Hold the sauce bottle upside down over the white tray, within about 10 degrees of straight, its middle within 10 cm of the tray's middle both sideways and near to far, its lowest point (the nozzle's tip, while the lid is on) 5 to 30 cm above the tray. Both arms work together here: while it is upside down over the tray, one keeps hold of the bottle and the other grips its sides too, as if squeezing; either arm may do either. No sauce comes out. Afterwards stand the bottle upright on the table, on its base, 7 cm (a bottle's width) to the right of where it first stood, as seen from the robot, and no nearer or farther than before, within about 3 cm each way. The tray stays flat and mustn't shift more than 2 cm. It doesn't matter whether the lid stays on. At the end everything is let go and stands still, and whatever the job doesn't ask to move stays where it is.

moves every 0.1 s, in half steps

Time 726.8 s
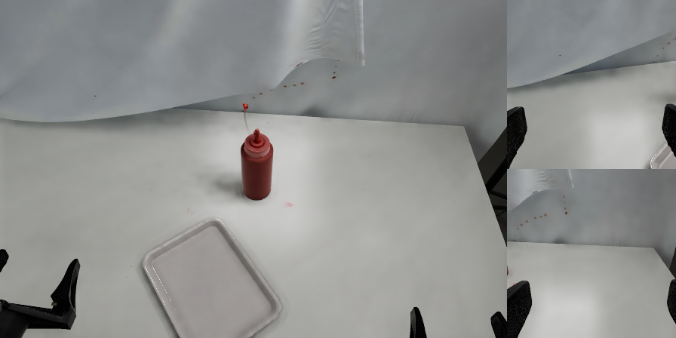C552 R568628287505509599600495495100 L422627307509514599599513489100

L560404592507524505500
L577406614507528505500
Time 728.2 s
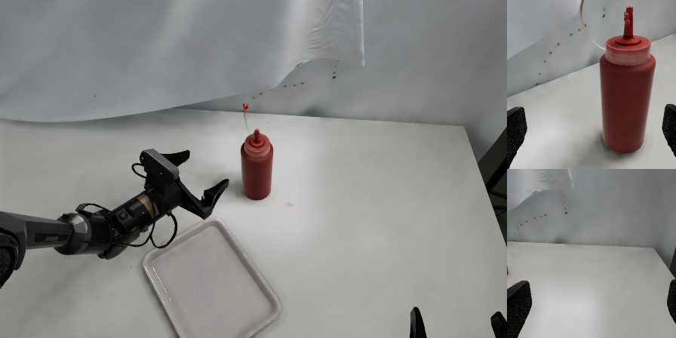C552 R568628287505509599600495495100 L477646362561521576577507436100

L565570509497518488500
L547544505499514490500
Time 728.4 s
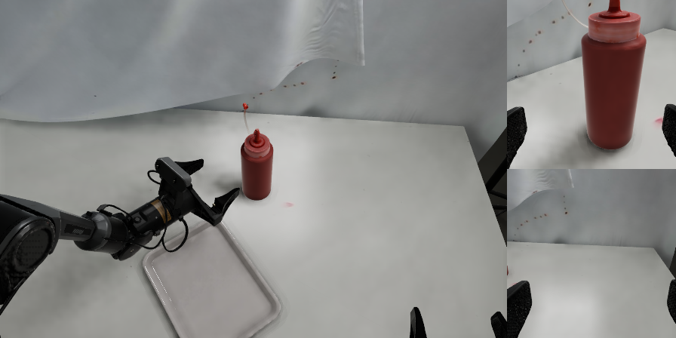C552 R568628287505509599600495495100 L483656362567521571573502431100

L528516501501508492500
L518500502503504494500
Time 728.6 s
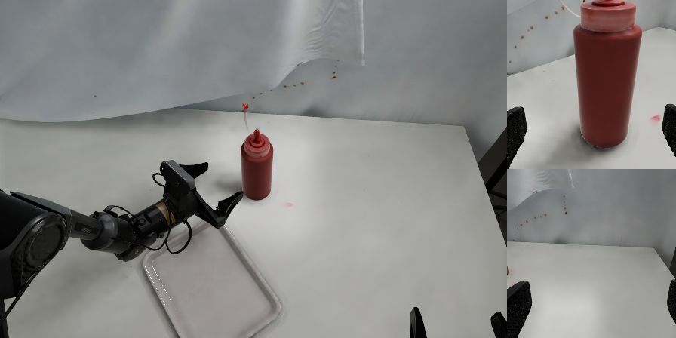C552 R568628287505509599600495495100 L485658362568521570572501430100

L512492501504502496500
L510490503
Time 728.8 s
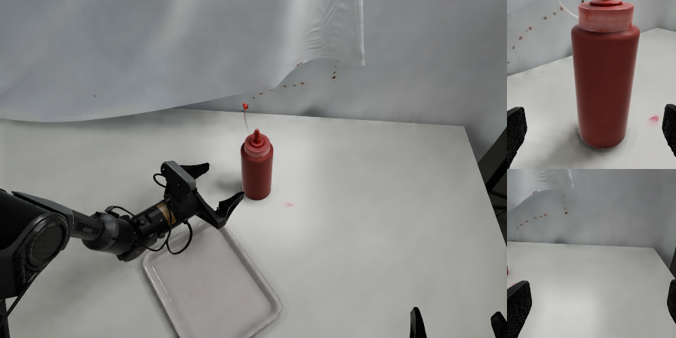C552 R568628287505509599600495495100 L485658362568520570571501430100

L508490503
L508490503
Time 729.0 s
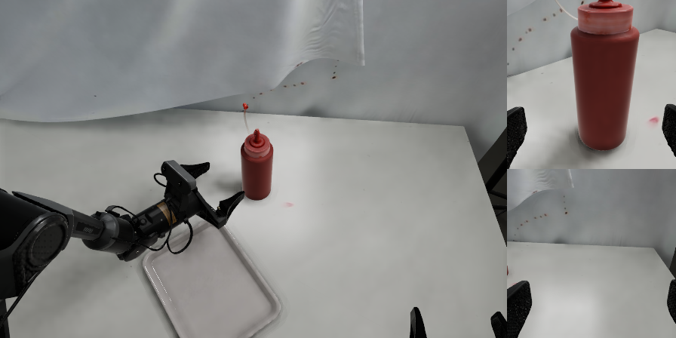C552 R568628287505509599600495495100 L485658362569520570571501430100

L506494501
L504496502
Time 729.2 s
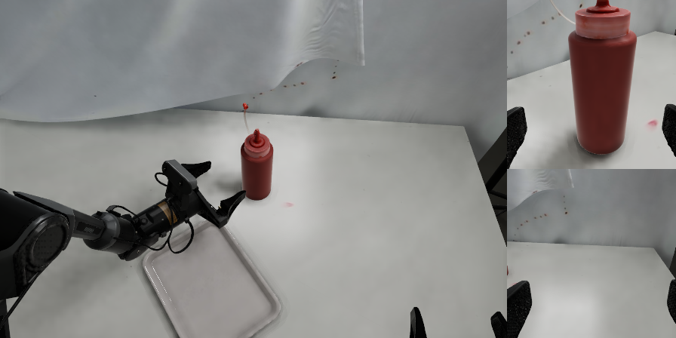C552 R568628287505509599600495495100 L486657362569519570571502429100

hold
hold
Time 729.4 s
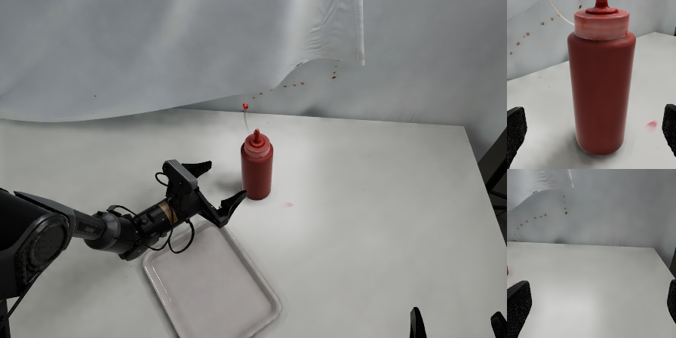C552 R568628287505509599600495495100 L486657363569519570571502429100

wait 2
L511506509502500496500
L524512516505500493500
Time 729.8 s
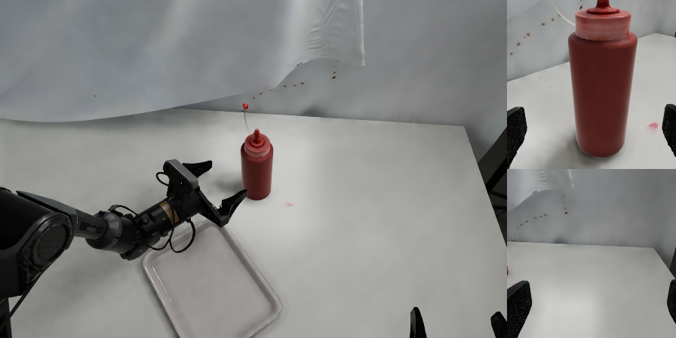C552 R568628287505509599600495495100 L487657363569518570571501430100

L552524539511500487500
L576534556516500484500
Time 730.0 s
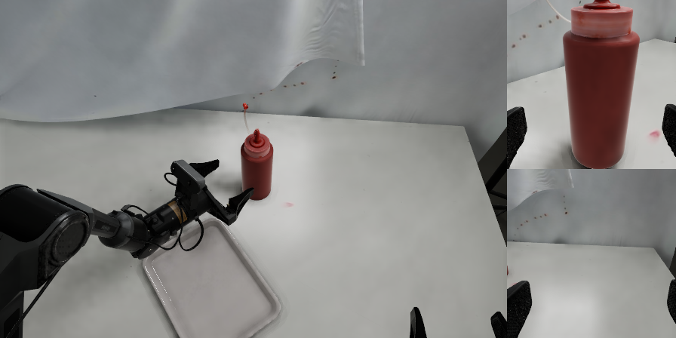C552 R568628287505509599600495495100 L492660367570513570571499430100

L583530565515500488500
L577524564510500495500
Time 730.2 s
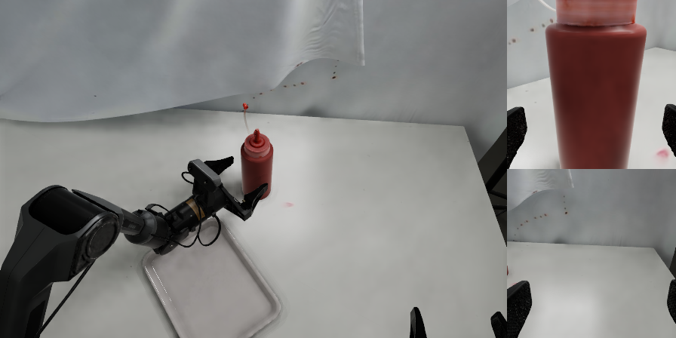C552 R568628287505509599600495495100 L499663372571507571571500429100

L553512549
L534508535
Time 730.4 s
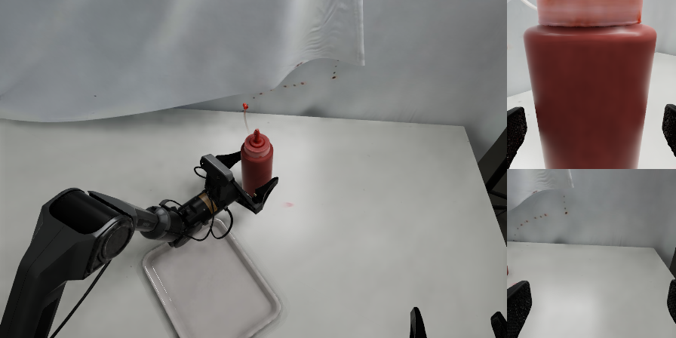C552 R568628287505509599600495495100 L504663376571505571571501429100

L514508519
L505508510
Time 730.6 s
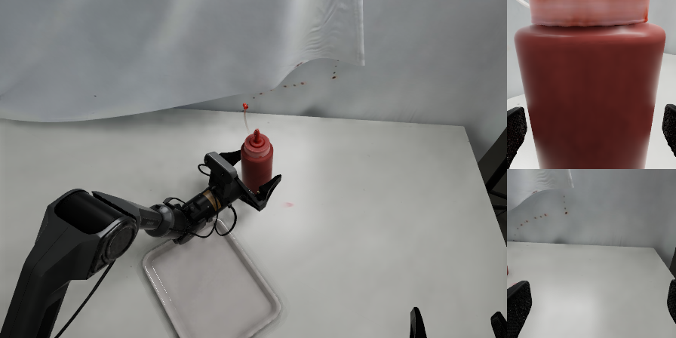C552 R568628287505509599600495495100 L505664378571505571571501429100

L500508502498498502460
L498506500498500502460
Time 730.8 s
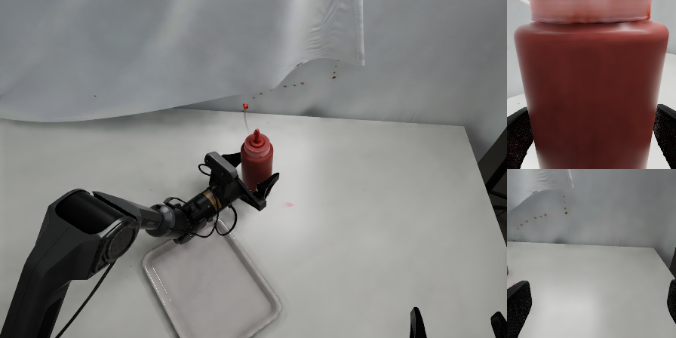C552 R568628287505509599600495495100 L505664378570505571571501430077

L498506500498500502460
L498504500498500502460
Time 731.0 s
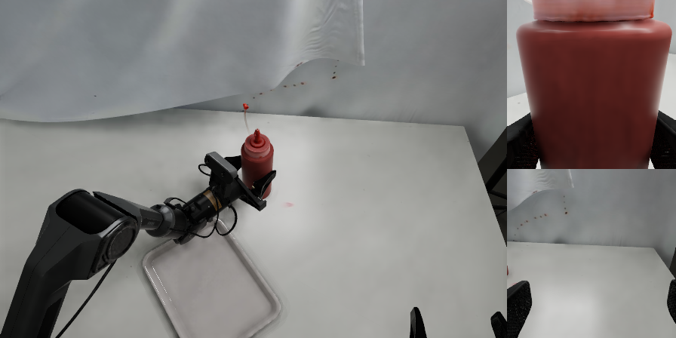C552 R568628287505509599600495495100 L505664378570505571571501430067

L498504500498500502460
L500504500498500502460
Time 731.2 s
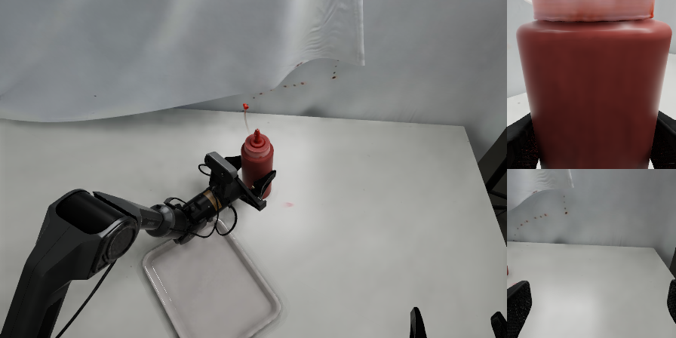C552 R568628287505509599600495495100 L505664378570505571571501430067

L498492500
L498478500
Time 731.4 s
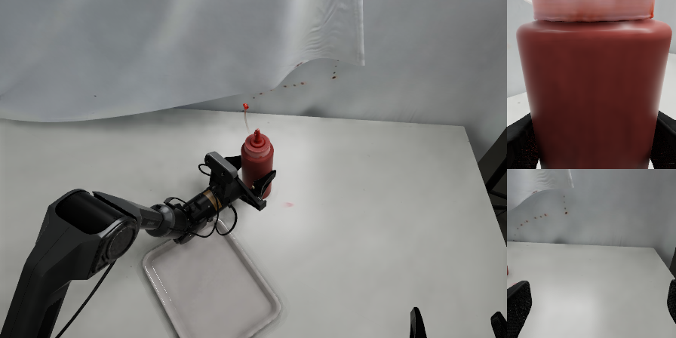C552 R568628287505509599600495495100 L505664378570506571571501430067

L500442500500500502490
L500406500504502502490
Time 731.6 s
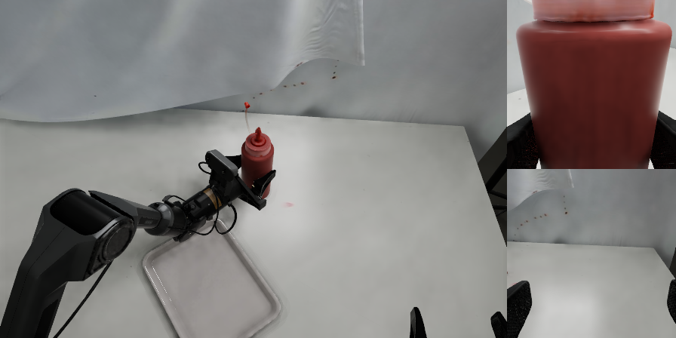C552 R568628287505509599600495495100 L505664378570511571571501430067

L496356496521504506490
L491306493537508506490
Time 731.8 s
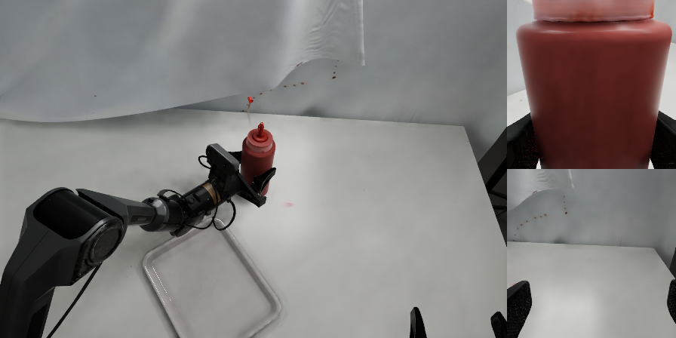C552 R568628287505509599600495495100 L505657377570514570570505429067

R496492502496498500500 L482276482558510512490
R490486503492494501500 L469270473571510521490
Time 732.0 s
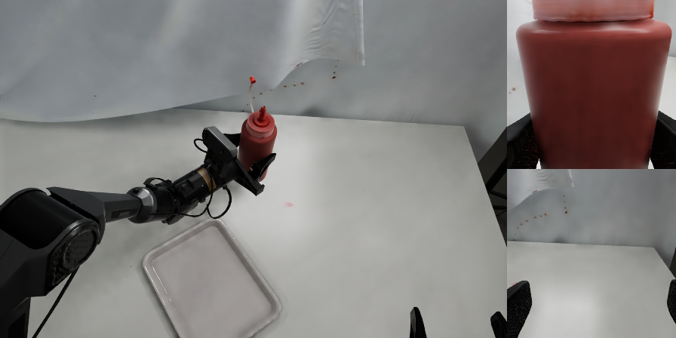C552 R568628287505510599600495496100 L504642376572508569567517428067

R473466511482486502500 L459282456584508531490
R456448517474476503500 L456294444591508539490
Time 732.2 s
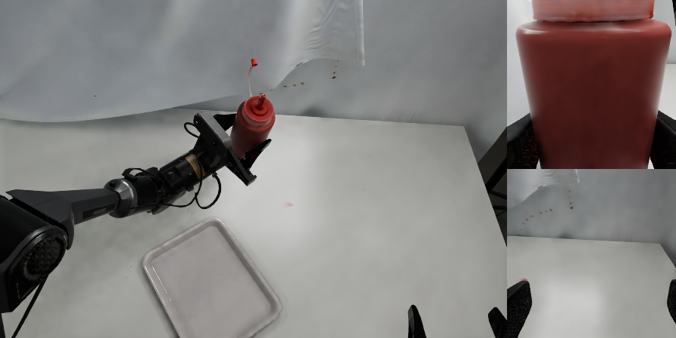C552 R566625288500515599600496500100 L501627374574503567562538431067

R431428528468464501500 L454310430599508546490
R411418534466454502500 L457320420604508549490
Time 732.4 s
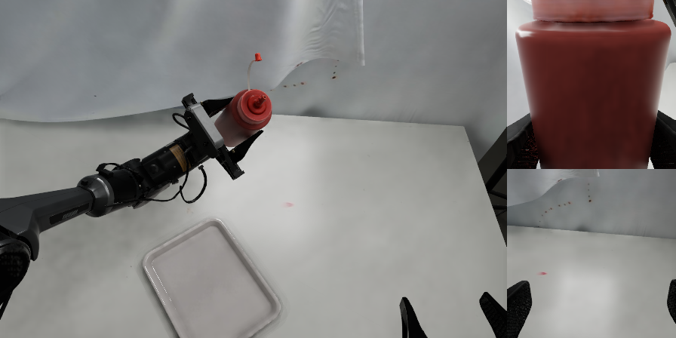C552 R561619290490524597599497511100 L497615369576498565552562441067

R398414539470448501500 L460340412608506553490
R392416542476444501500 L464356407608506553490
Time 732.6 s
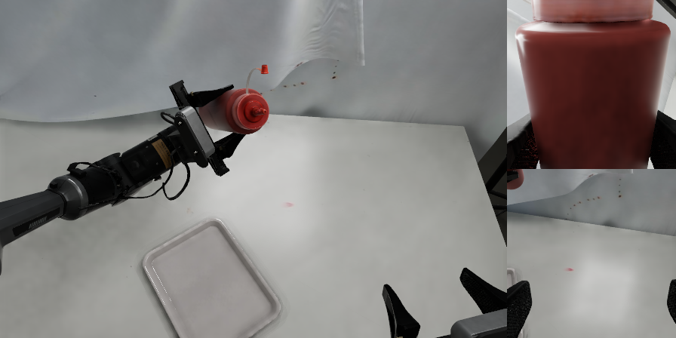C552 R552612293476532592597499525100 L494605363579494562538583459067

R390418540482442502500 L470376405608506553490
R385416538488438505500 L472388404608506553490
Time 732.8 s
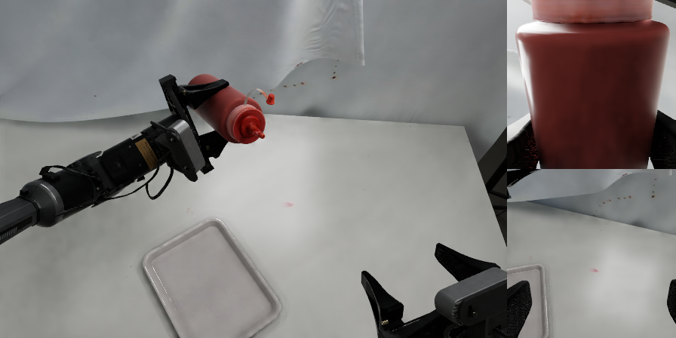C552 R543605297462537585592502540100 L491598357581492558522596482067

R383410537495436509500 L478404404610506553490
R385408536501436510500 L480414404610506551490
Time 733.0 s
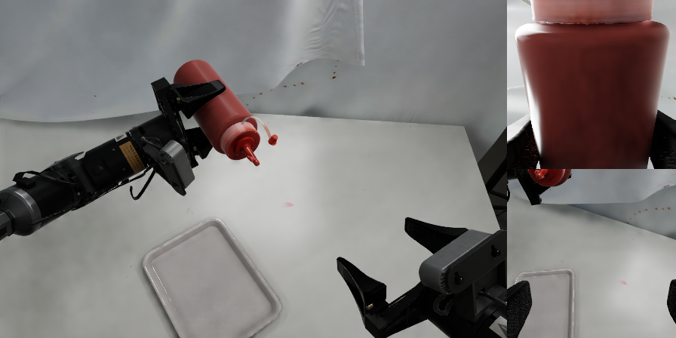C552 R534598300447537576583505556100 L490593351584491553505599508067

R387408536505438510500 L484428403610506551490
R387406534509438513500 L486438405610506551490
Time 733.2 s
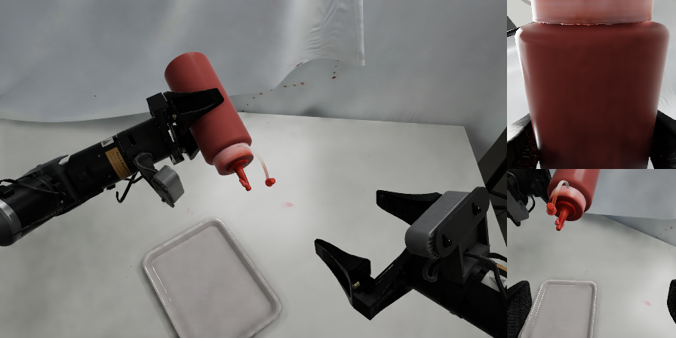C552 R526590303434535567573506569100 L488589344587491548490593535067

R389404532516438516500 L488450407610508551490
R393404530520438518500 L490458411610508549490
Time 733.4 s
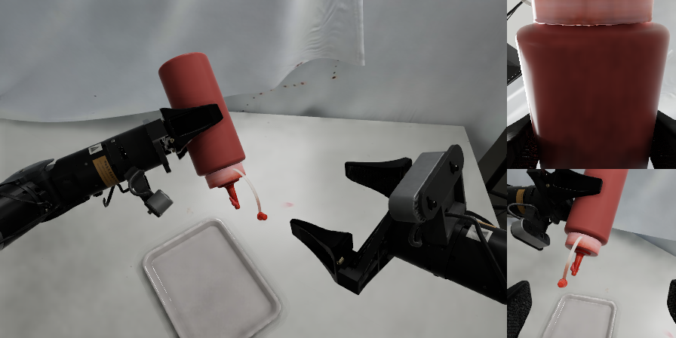C552 R517583307422530556560507580100 L488587338590492543478577560067

R406412522522444518500 L493470414610510549490
R418424521520450518500 L493476416608512547490
